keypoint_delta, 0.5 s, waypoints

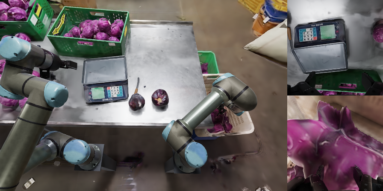R 688 1370 569, -8 95 -29, -58 19 79, 60. L -390 609 501, 3 87 48, -100 1 4, 88. Camera 1032, 0 87 48, 100 0 0

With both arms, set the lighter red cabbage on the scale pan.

R482344535488506509529504531
